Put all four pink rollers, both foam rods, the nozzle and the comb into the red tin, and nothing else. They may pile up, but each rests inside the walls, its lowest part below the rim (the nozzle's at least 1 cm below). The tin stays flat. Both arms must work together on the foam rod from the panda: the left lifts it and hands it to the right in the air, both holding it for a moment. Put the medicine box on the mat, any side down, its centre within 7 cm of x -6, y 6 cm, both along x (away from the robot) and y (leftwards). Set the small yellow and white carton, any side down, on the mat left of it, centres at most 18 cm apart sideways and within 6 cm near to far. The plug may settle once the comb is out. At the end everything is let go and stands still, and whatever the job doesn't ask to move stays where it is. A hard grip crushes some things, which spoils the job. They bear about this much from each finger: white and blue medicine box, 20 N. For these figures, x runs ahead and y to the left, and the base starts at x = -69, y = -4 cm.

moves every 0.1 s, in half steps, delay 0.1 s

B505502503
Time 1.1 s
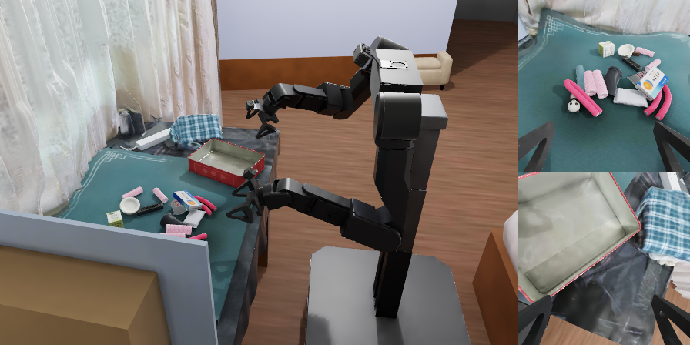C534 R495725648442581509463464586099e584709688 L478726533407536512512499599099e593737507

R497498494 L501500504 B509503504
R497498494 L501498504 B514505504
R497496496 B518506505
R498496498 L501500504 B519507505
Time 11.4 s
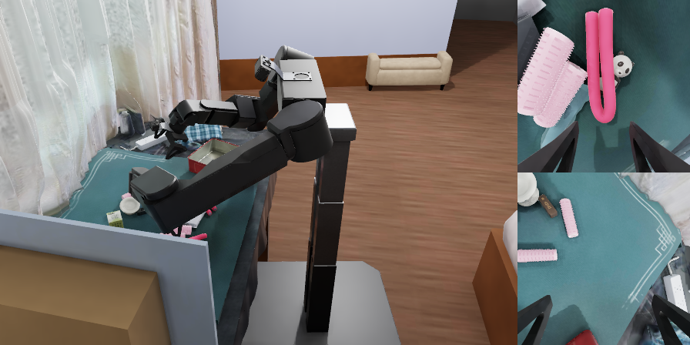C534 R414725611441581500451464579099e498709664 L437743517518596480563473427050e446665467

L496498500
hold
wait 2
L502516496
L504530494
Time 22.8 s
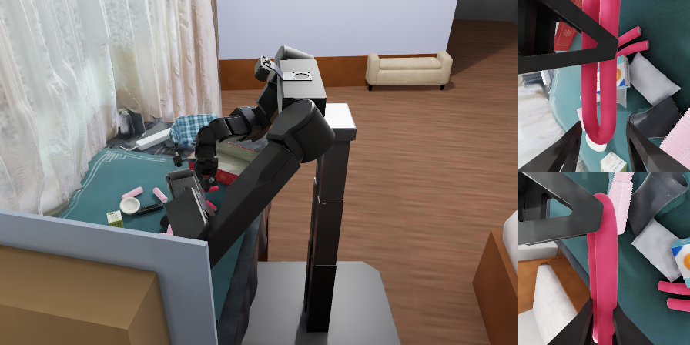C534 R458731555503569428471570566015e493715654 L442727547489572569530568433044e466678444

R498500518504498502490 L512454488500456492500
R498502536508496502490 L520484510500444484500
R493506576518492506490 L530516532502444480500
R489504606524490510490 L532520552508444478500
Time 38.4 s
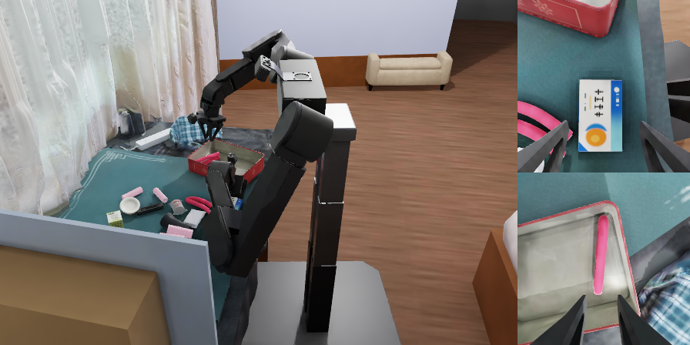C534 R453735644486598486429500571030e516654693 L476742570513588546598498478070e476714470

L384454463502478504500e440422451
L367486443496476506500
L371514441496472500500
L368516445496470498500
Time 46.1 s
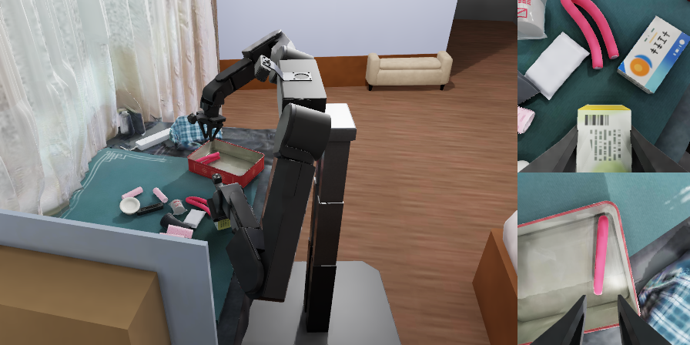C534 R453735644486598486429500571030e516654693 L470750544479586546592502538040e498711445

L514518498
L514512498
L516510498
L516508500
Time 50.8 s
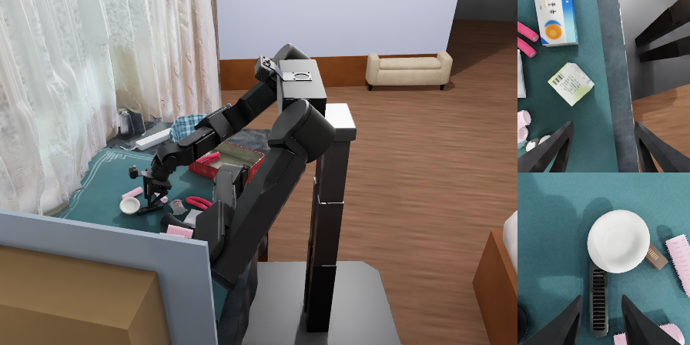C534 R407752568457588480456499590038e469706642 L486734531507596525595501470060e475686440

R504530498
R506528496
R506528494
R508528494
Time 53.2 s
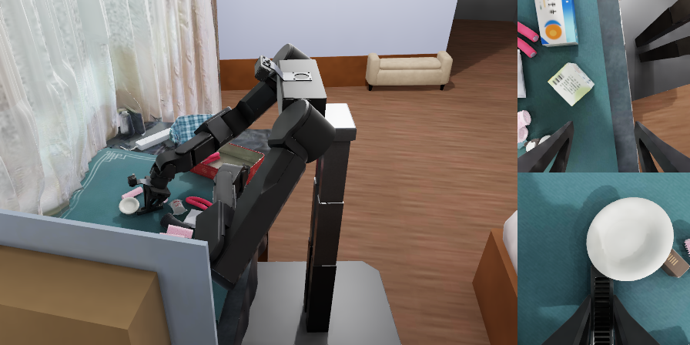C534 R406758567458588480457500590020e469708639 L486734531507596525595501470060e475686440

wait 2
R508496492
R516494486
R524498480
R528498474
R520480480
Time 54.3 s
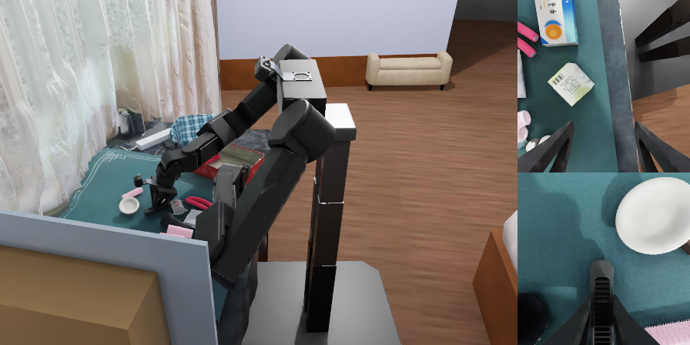C534 R414751562463591480456502590020e470707641 L486734531507596525595501470060e475686440

R515382566500484510490
R539430616502482506490
R546460631502480506490
R556478631502480504490
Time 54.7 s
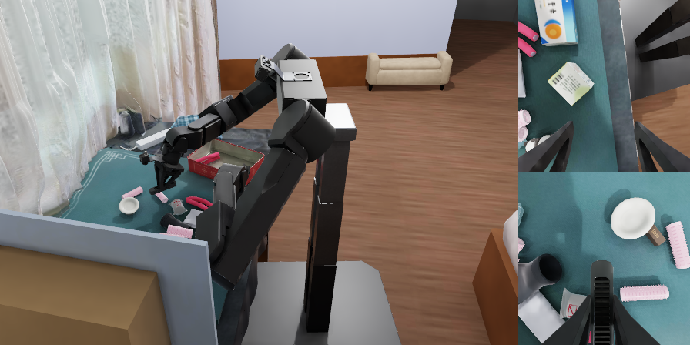C534 R421736575464589473443501582020e474698656 L486734531507596525595501470060e475686440

R568494627504480502490
R568492627504478502490
R566490629506478500490
R562490635508482502490
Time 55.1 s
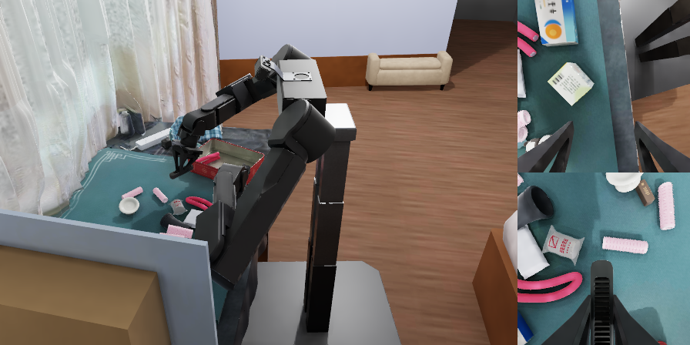C534 R435736596470590467428502570020e491684677 L486734531507596525595501470060e475686440

R564492631506480502490
R566494631506480500490
R564496633508482500490
R553530619510486498490
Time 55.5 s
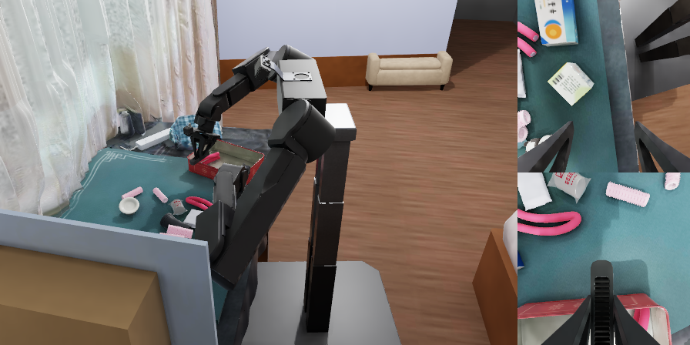C534 R450735616476589461416502555020e506666690 L486734531507596525595501470060e475686440

R543566611510490498490
R525586572508496496490
R516590544508502494490
R498564522
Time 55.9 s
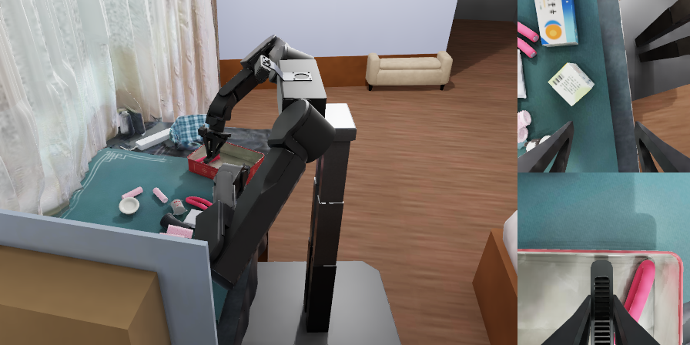C534 R456748631478591464414499550020e511660692 L486734531507596525595501470060e474686440

R500552504
R502534504
R500522510
R498510508
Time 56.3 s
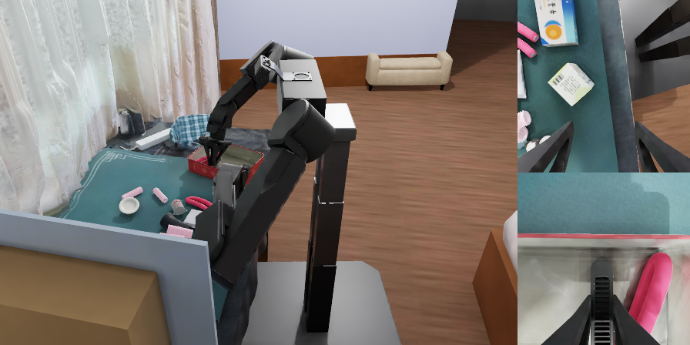C534 R456755631479591464414500550020e510664691 L486734531507596525595501470060e474686440

R498506506
R500504504
R500504504
R500504506
R500504506
R500504504
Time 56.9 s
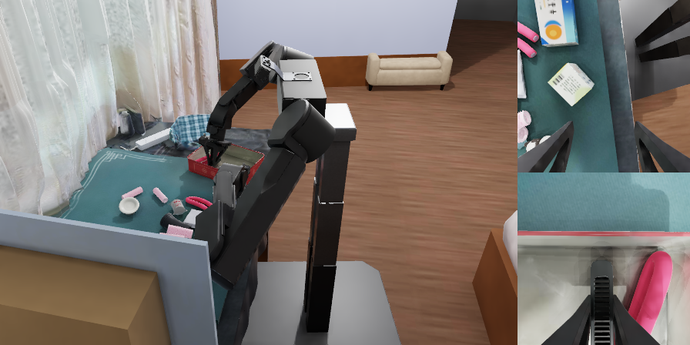C534 R456755631479591464414500551020e510665691 L486734531507596525595501470060e474686440

hold
hold
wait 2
R500500500500500500520
R500500500500500500520
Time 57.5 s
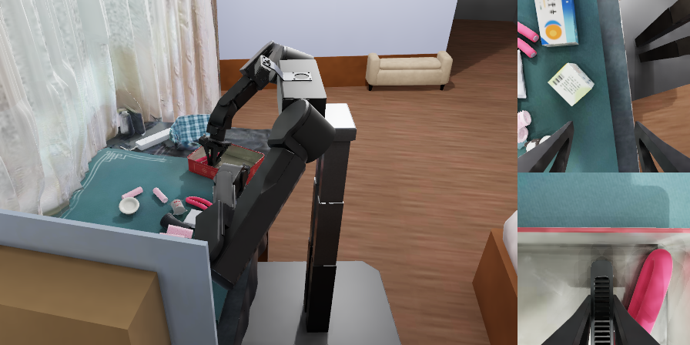C534 R456756631479591464414500551020e510665691 L486734531507596525595501470060e474686440

R500500500500500500518
hold
hold
hold
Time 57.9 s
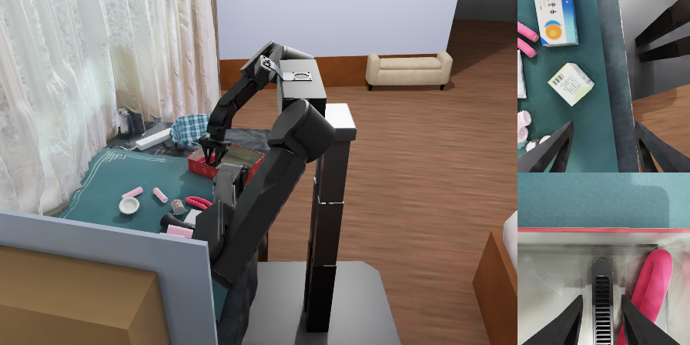C534 R456756631479591464414500551037e510664691 L486734531507596525595501470060e474686440

hold
R500482500
R500464500
R494426498500498502500
R490394494502494504500
R454384474510474506500
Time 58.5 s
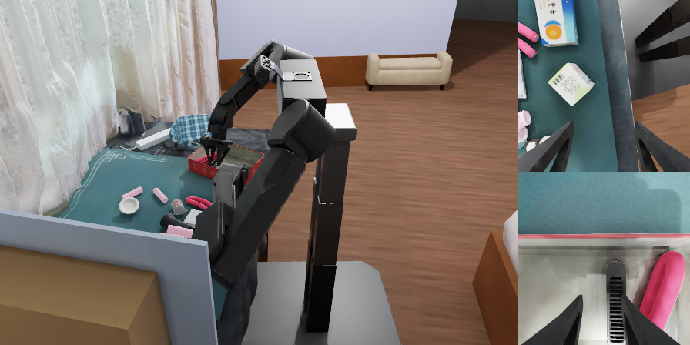C534 R459749629484592464413504550037e509664691 L486734531507596525595501470060e474686440

R429398443514456504500
R405434403510448506500
R403468389510444504500
R405484399514446502500
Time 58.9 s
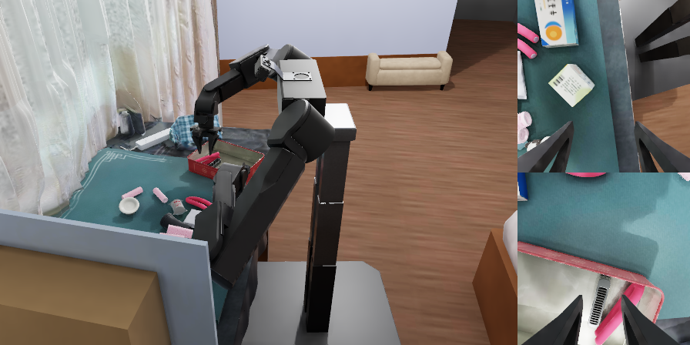C534 R447737616497596472401502516037e496669685 L485734531507596525595501469060e474686441

R408488411518446504500
R411486411520446506500
R413486411520446506500
R413488407518446508500
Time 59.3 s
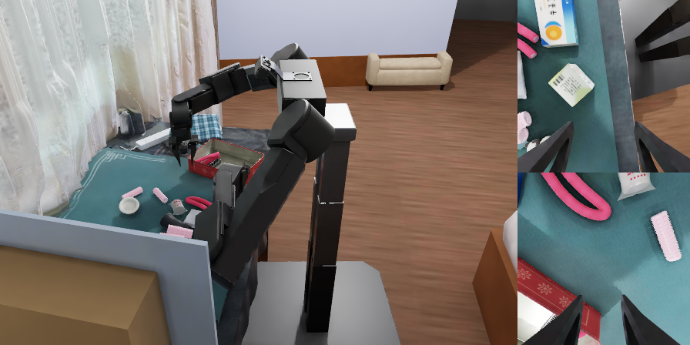C534 R433737598505599487404501474037e470676666 L485734531507596525595501469060e474686441

R411490409518448510500e379452375
R422502429518458510500e405454391
R432506450516466512500
R458520476508484506500
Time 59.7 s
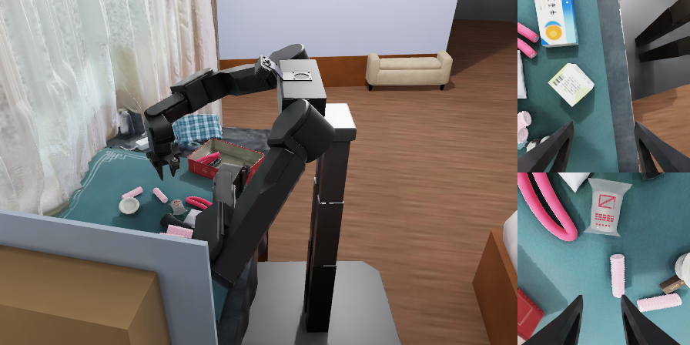C534 R419738582500600500419500442037e451673646 L486734531507596525595501470060e474686440

R482528488e490510476
R494522502e498502496
R498514508
R496504506
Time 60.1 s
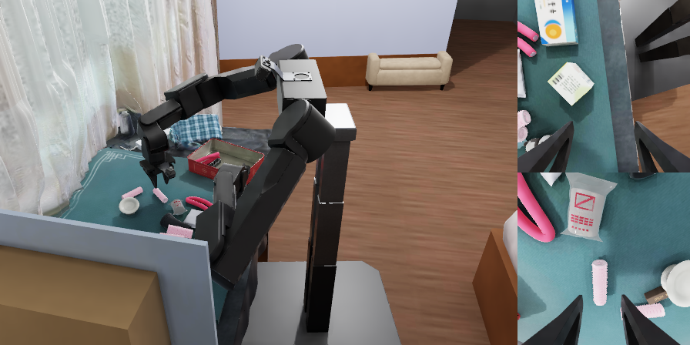C534 R417743580500600501420500441037e448674640 L486734531507596525595501470060e475686440

hold
hold
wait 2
R502522500
R504542500
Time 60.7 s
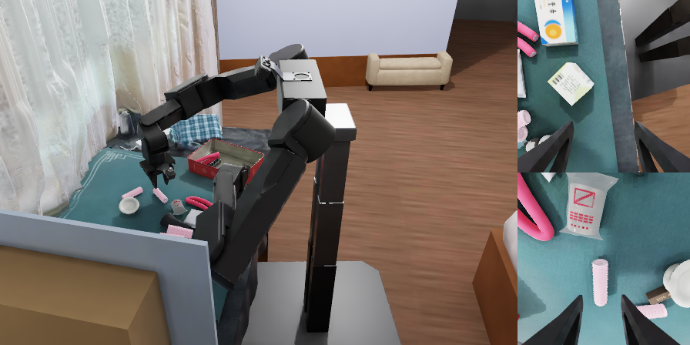C534 R416744581498600502419499441037e449676640 L486734531507596525595501470060e475686440

R512542496
R508532494
R496520494e494492494
R498522496e492486494
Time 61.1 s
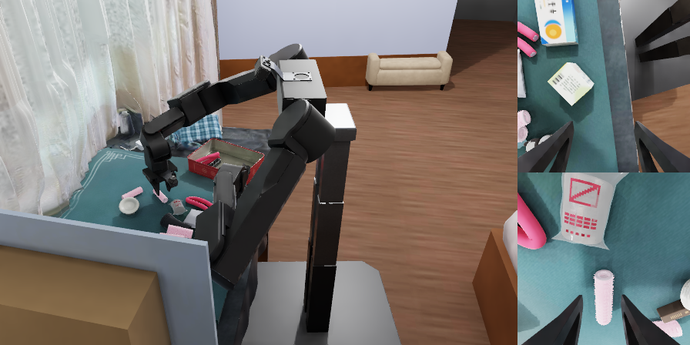C534 R418753579501600498418500442037e450680639 L486734531507596525595501470060e475686440

R498520506
R488504502
R490504498
R494506496e492486494
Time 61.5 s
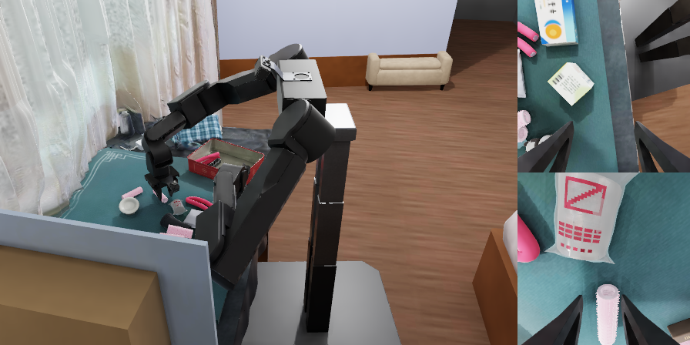C534 R419757581501600501419501441037e450680638 L486734531507596525595501470060e475686440

R494506496e490482494
R494508504
R484494500
R486492500
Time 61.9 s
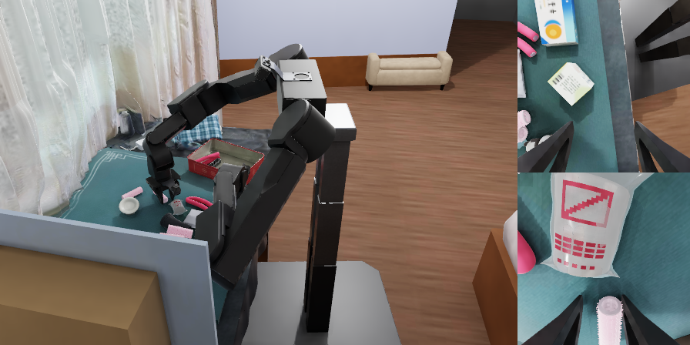C534 R420760580502600500419502441037e449680638 L486734531507596525595501470060e475686440

R486492500
R486492500
R488494500
R488494500
R488494500
R488494500
R488490500500500504462
R488488500500500504462
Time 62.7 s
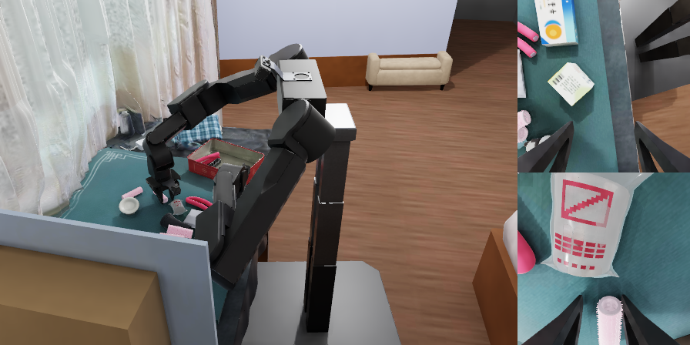C534 R420760580501600500419501442024e449680638 L486734531507596525595501470060e474686440

R490488502502500502476
R490488502502500502483
R490472500500500502483
R490458500500498504483
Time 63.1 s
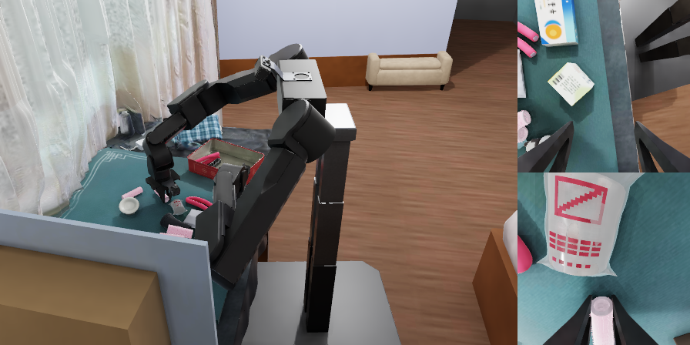C534 R420759580502600500418502442018e449679638 L486734531507596525595501470060e474686440

R486422504
R492394506e484416526
R508388540502496508490e499406558
R529398580504496508490
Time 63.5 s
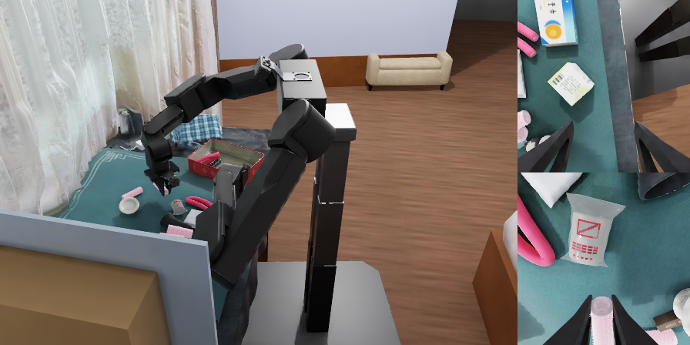C534 R421743578501600499420501441018e449671642 L486734531507596525595501470060e475686440

R569444603502494502490
R587478607502492502490
R595490601500490502490
R601494599500492500490
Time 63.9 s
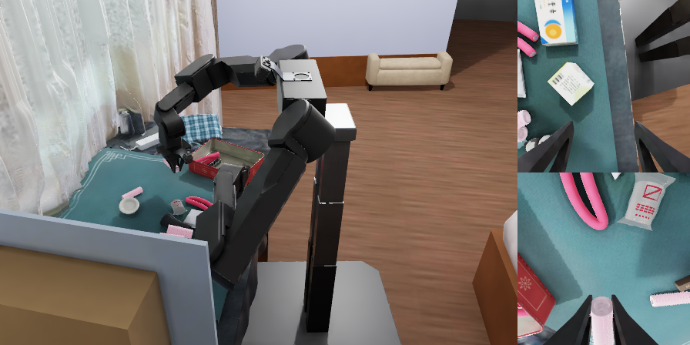C534 R433736597499600501422500438018e458663660 L486734531507596525595501470060e475686440

R605496597498492498490
R597492597498492500490
R597490597498494500490
R599492595498494502490
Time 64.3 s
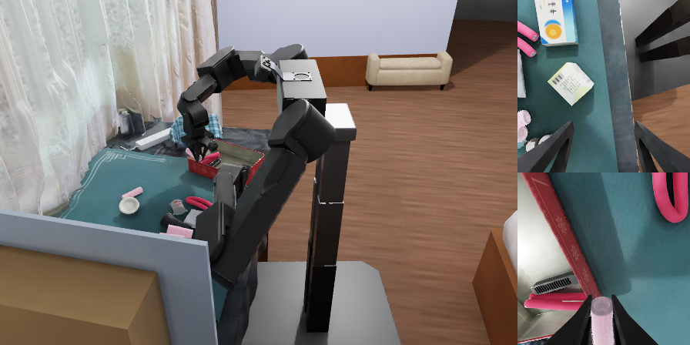C534 R452737616500600500425501433018e477661677 L486734531507596525595501470060e475686440

R599492595498494502490
R601492595500494500490e623448564
R585524581e593458543
R577558567500496498490
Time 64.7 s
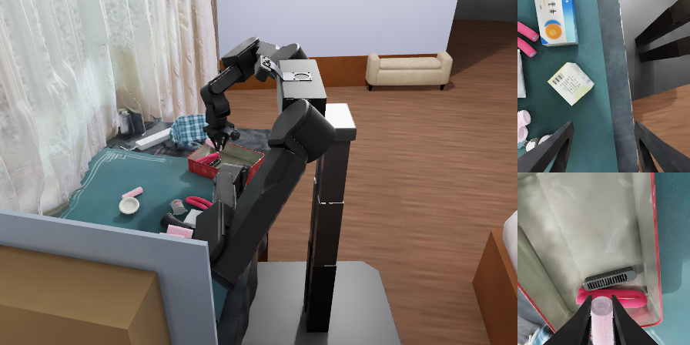C534 R466739634496600500428497431018e496658688 L486734531507596525595501470060e475686440

R564582533500496490490
R542576514500500492490
R510558508
R508550504
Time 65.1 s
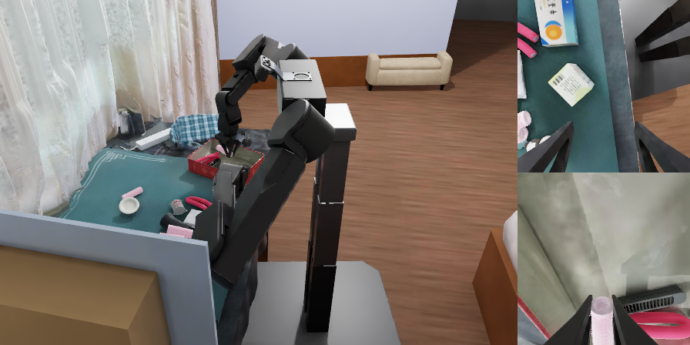C534 R474753639499600500428499430018e501658690 L485734531507596525595501470060e474686441

R504532498
R506524496
R502508500
R502504500
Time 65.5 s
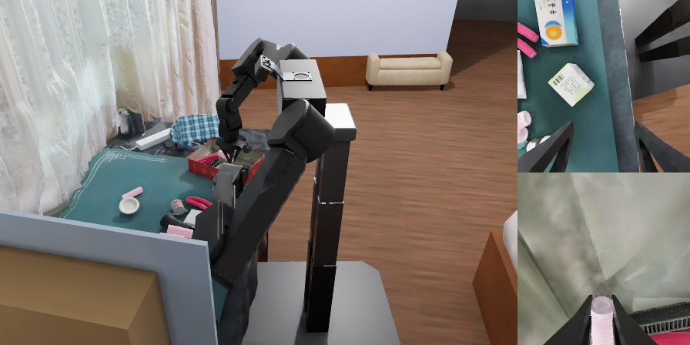C534 R474757639500600500428499430018e500661689 L485734531507596525595501469060e474686441

hold
R502502498
R502502498
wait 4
R500500500500500500517
R500500500500500500517
R500500500500500500516
